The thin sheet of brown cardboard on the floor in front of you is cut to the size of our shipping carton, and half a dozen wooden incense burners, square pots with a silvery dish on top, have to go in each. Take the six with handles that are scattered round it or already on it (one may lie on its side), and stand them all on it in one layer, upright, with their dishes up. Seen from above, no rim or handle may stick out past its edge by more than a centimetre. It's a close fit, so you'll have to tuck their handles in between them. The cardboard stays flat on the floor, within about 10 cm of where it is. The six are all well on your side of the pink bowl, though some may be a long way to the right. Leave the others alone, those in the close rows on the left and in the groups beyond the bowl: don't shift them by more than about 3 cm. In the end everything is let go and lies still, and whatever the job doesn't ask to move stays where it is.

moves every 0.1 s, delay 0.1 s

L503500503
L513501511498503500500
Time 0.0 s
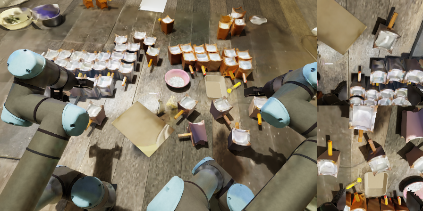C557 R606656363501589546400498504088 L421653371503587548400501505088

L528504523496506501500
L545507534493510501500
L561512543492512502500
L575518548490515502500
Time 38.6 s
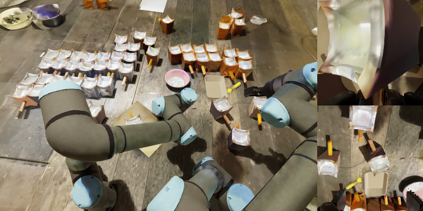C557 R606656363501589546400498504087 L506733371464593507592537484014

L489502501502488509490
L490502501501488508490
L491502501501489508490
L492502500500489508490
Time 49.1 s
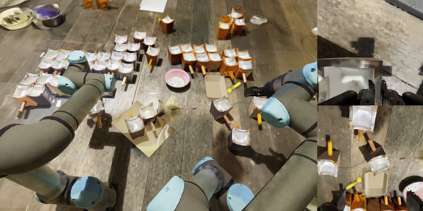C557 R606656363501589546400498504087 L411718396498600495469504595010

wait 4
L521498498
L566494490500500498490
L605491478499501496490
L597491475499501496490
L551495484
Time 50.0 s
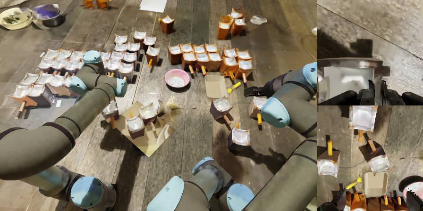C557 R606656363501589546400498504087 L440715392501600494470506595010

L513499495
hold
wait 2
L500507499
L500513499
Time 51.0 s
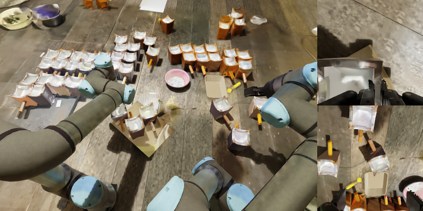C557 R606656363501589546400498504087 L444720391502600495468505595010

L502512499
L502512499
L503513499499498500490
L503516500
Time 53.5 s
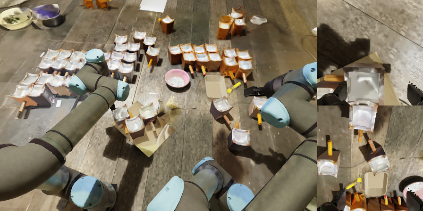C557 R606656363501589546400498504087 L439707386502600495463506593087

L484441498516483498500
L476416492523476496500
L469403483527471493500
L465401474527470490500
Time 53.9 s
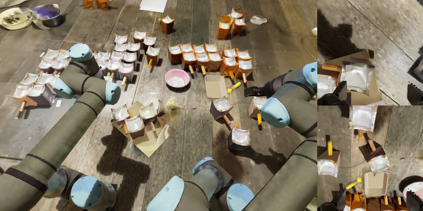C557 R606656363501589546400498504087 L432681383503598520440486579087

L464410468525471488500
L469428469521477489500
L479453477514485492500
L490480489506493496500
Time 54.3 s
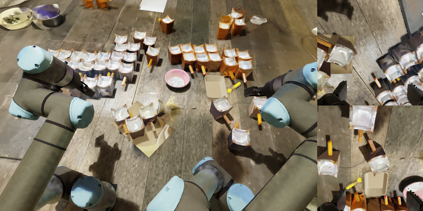C557 R606656363501589546400498504087 L421653372504588548418476551087

L497495497
hold
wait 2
R509519498496502501500
R530567490486505504500
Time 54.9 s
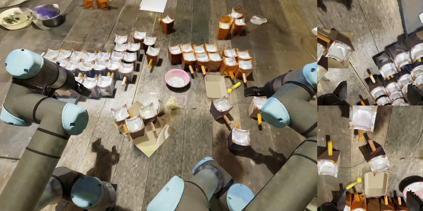C557 R606657363501589546400498505087 L421652371504587549416477549087

R548624475474509507500
R536598478480507505500
R527604465478507506500
R517599456478506506500
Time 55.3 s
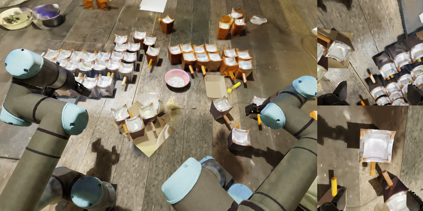C557 R619691356499597522401496514087 L421652371504587549416477549087

R513604452476506507500
R503547475488502502500
R500512494497500500500
hold
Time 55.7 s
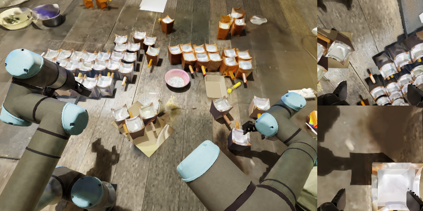C557 R623717344494600501402494520087 L421652371504587549416477549087

hold
hold
hold
R500506500500500500460
R500512500500500500460
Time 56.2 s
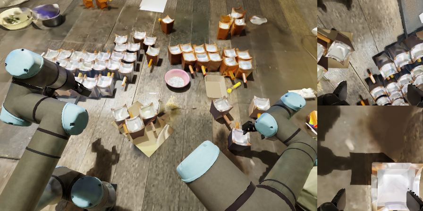C557 R623717344495600501402494520087 L421652371504587549416477549087

R499517500500500501460
R499515500500500500467
R499515500500500500484
R499515500500500500489
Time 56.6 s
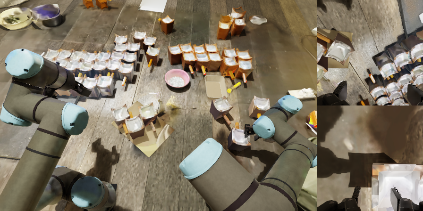C557 R623723344495600502402494520036 L421652371504587549416477549087

R499517500
R499515501
R499511501500500500490
R499507500500500500490
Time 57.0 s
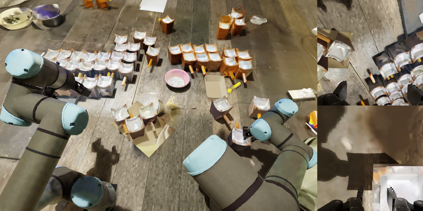C557 R622728344494600501402494520036 L421652371504587549416477549087

R500504500500500500464
R500502500500500500474
R500501500500500500475
R500500500500500500490
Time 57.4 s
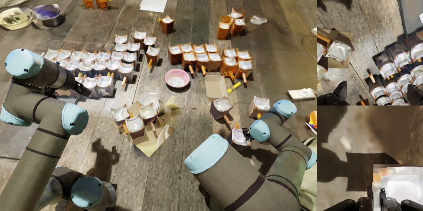C557 R622729344494600502402494520010 L421652371504587549416477549087

R500500500500500500490
R500500500500500500490
R500478500
R500455500
R492448503500492500490
R483460505500483500490
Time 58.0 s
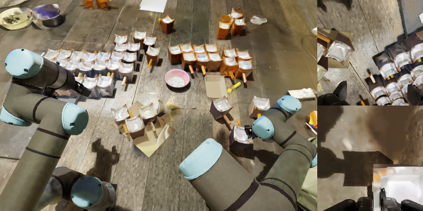C557 R622717344494600501402494519010 L421652371504587549416477549087

R476469507500477500490
R477468507500477500490
R485480505500485500490
R494491502500493500490
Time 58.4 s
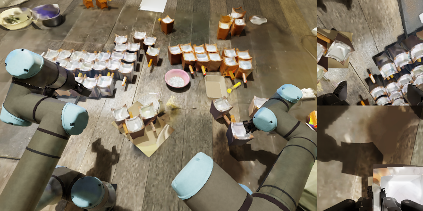C557 R613707346494600500401494491010 L421652371504587549416477549087

hold
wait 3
R498499503
R491498511
R479497522500498499490
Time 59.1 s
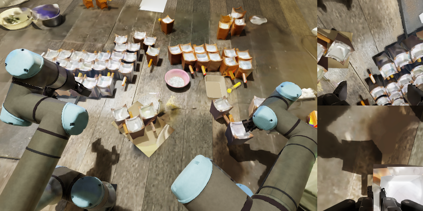C557 R613707347494600499401494491010 L421652371504587549416477549087

R466497532500496499490
R453496540500494500490
R441496544500494500490
R427496546500494500490
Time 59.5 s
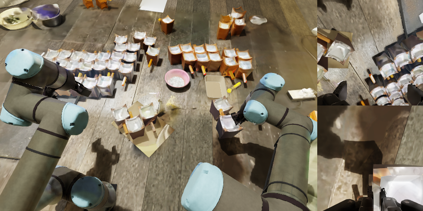C557 R597705360494600499401494485010 L421652371504587549416477549087

R415498543500494500490
R406499537500493500490
R399501528500493500490
R396502519500493500490
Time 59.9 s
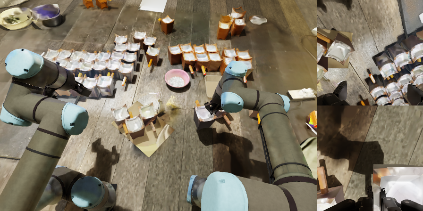C557 R563705372495600498403494476010 L421652371504587549416477549087

R399503510500494500490
R407503502500494501490
R421503495500495500490
R439503493500497500490
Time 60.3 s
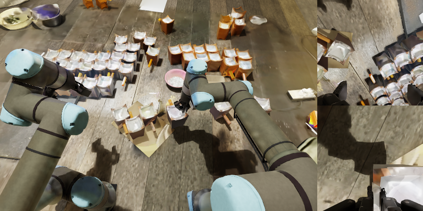C557 R529706372494600498405494469010 L421652371504587549416477549087

R462502494
R483501498
R495500500
hold
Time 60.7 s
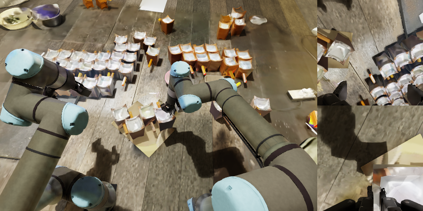C557 R520706370495600498405494468010 L421652371504587549416477549087

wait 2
R500506501
R500512500
R500518499
R500518499
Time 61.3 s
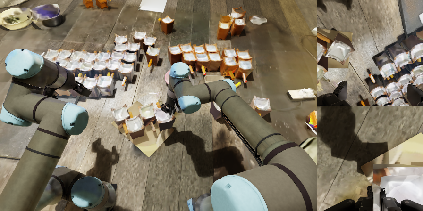C557 R520709371495600498405494468010 L421652371504587549416477549087

R500512500
R500512500
R500513499
R500518499
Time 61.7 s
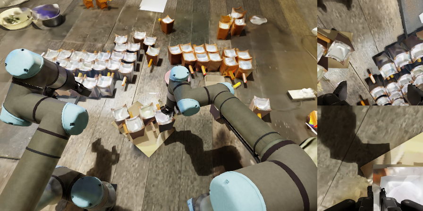C557 R520714371495600498405494468010 L421652371504587549416477549087

R500517499
R500512499
R499512500499499500490
R497513501499498500490
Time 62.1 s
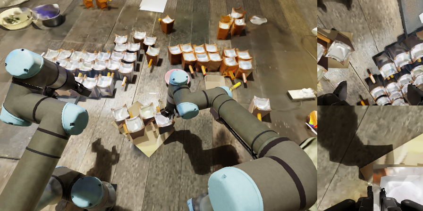C557 R520719371495600498405494468010 L421652371504587549416477549087

R496517501500497500490
R497511500
R498512500
R498513501499499500490
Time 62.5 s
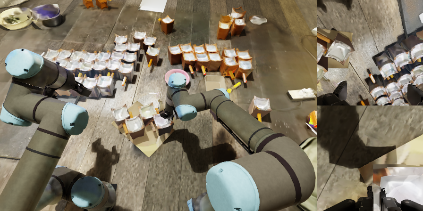C557 R519723371495600498406494466010 L421652371504587549416477549087

R497517501499498500490
R498512501
R498509500
R500505499
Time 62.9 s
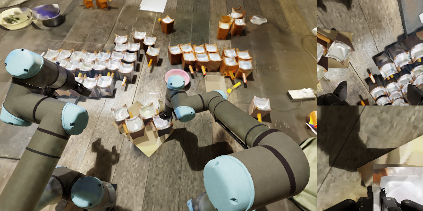C557 R518728372495600497407494464010 L421652371504587549416477549087

R500504499
R500502499500500500514
R500502499500500500514
R500502499500500500514
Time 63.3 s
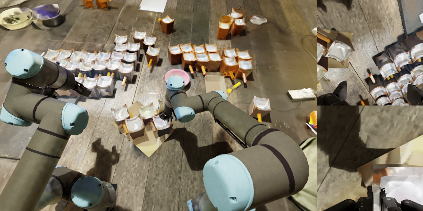C557 R518728372495600498407494464020 L421652371504587549416477549087

hold
R500476499
R500452499
R500456501
